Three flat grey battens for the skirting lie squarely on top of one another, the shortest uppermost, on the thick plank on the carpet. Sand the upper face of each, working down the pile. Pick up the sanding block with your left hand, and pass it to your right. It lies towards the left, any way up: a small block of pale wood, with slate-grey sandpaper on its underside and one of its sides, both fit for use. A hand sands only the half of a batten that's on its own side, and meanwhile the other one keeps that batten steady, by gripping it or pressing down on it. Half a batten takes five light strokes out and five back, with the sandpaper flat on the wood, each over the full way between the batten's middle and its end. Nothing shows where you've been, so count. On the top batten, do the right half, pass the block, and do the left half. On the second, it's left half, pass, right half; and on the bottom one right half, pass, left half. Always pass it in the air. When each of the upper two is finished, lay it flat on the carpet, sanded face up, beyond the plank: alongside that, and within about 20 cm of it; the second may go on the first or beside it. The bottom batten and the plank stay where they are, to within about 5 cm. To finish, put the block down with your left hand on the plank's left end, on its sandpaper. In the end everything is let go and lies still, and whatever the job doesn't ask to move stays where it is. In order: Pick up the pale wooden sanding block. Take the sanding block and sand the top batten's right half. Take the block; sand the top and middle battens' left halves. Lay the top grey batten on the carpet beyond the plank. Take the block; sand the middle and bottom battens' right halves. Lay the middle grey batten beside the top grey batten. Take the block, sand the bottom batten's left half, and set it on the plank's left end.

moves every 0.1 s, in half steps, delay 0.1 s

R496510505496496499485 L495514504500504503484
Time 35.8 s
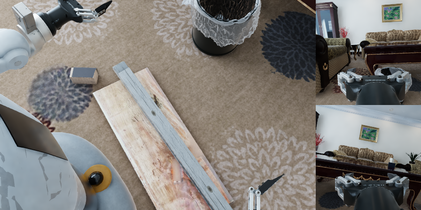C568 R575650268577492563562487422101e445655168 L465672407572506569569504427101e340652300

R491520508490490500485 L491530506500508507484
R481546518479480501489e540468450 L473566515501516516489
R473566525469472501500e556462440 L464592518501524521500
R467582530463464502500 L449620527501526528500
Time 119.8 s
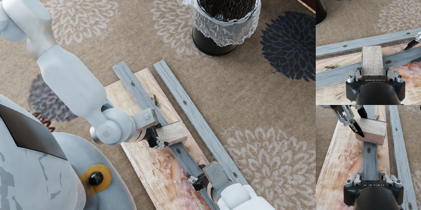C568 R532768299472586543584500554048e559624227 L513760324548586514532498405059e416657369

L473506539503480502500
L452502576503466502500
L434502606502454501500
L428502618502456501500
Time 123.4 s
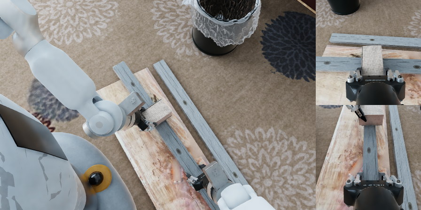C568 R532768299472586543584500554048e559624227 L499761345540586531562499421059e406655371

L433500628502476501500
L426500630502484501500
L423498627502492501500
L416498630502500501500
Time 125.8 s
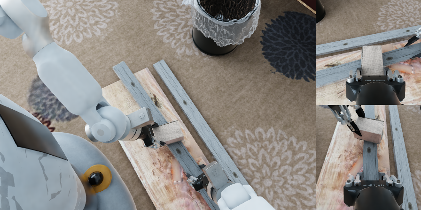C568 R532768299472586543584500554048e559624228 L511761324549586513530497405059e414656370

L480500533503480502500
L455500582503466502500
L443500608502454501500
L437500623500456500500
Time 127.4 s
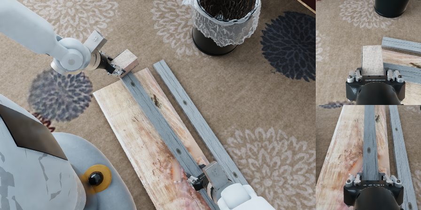C568 R532768299472586543584500554048e559624228 L469761393538587533569498427059e379630381

L500494500
hold
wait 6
L502506501
L502512501
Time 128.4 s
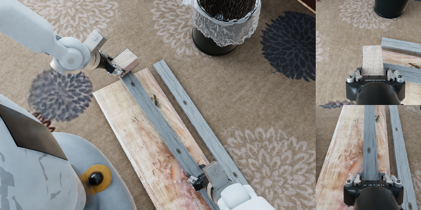C568 R532768299472586543584500554048e559624228 L469760393538587533569497427059e379630381

L505512481498508499500
L506508462498516499500
L522504434500526500500
L540504415500536500500
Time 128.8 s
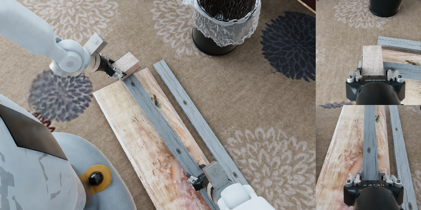C568 R532768299472586543584500554048e559624228 L471761389541586530563497422059e380631381

L559502399498540499500
L564500400498538499500
L567500395498534499500
L567500395498530499500
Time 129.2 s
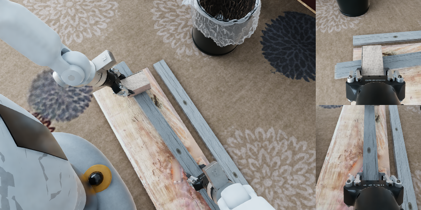C568 R532768299472586543584500554048e559624228 L482761370547586518540497408059e386634381

L567500395498522499500
L566500394500516500500
L568500391500510500500
L569500389
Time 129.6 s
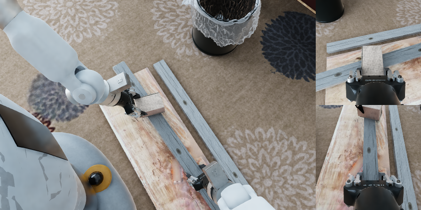C568 R532768299472586543584500554048e559624228 L496761349549586512527498404059e398642379

L568500388498498499500
L568502391498494499500
L553500410497492500500
L536500432499492502500
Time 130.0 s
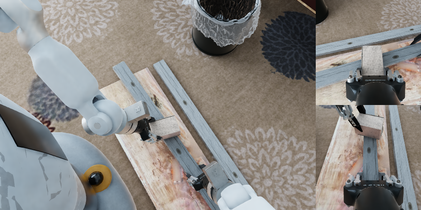C568 R532768299472586543584500554048e559624228 L509761327549586512529497404059e412654372

L503502490503486502500
L477502527505482504500
L452502579503466502500
L443500605500454500500
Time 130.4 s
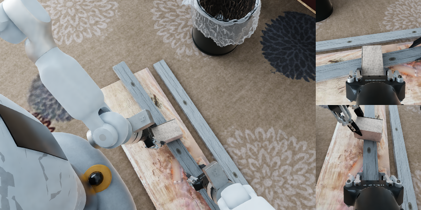C568 R532768299472586543584500554048e559624228 L508761328546587520541499409059e414657369

L436502620500456500500
L438500618500462500500
L435500622500470500500
L437500623500478500500
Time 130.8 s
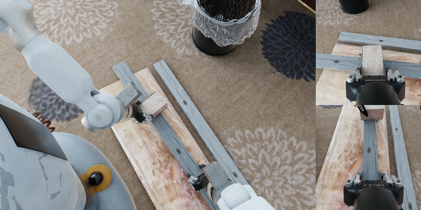C568 R532768299472586543584500554048e559624228 L495762352538587533566499425059e403652373

L431500624502486501500
L424500623503492500500
L420500622501500498500
L418500621500506500500
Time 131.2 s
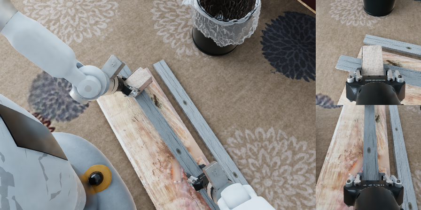C568 R532768299472586543584500554048e559624228 L481761377536586536572499431059e390641379

L432500596499506502500
L448500568498506499500
L482502511497512498500
L497504478500514500500
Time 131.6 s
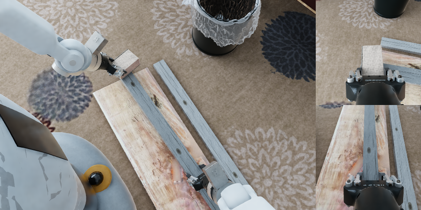C568 R532768299472586543584500554048e559624228 L469761393538586533569497427059e380631381

L528502433498526499500
L545502411498536499500
L559500399498540499500
L564500396498540499500
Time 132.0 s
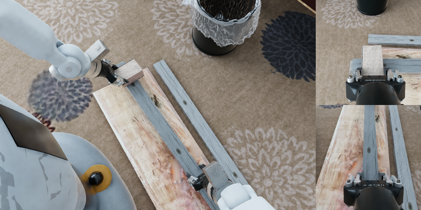C568 R532768299472586543584500554048e559624228 L475762381544586525553497415059e382631381

L567500392498536499500
L567500395498530499500
L568500394500522500500
L570502392500516500500
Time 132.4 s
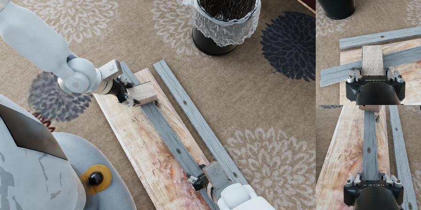C568 R532768299472586543584500554048e559624228 L488762360549586514532497405059e391637381

L570500385498510499500
L568500388
L567502385497500500500
L569502389497494500500
